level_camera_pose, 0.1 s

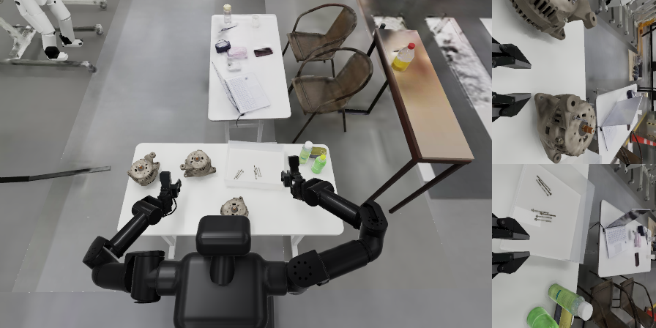R 232 1217 633, -11 71 70, 99 0 16, 18. L -345 1314 627, 1 59 81, 100 1 -3, 37. Camera 1430, 2 87 49, 100 -3 0
R558804408489571570599500516018 L414828407501559581600501497037

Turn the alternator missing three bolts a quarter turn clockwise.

L396832403493557582600502507038
